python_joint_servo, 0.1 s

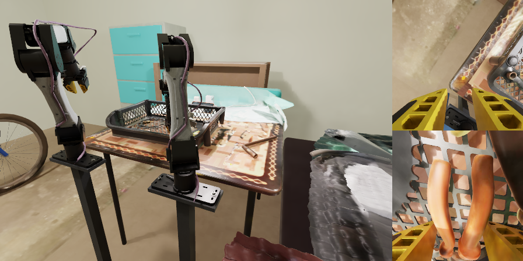R joints 35 109 71 -52 1 79, 280 -41 22, 3 -1 -100, -70 -72 -1, 55. L joints 42 67 73 -75 3 7, 182 385 220, 30 20 -93, 57 -82 1, 31. Camera -414 -449 373, 85 37 -37, 40 -92 -1
right.servo_j([0.609, 1.896, 1.238, -0.899, 0.024, 1.377])
right.gripper.move(0.055)
left.servo_j([0.734, 1.166, 1.282, -1.316, 0.054, 0.116])
left.gripper.move(0.031)

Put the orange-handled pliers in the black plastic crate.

right.servo_j([0.607, 1.903, 1.257, -0.919, 0.016, 1.375])
right.gripper.move(0.070)
left.gripper.move(0.032)
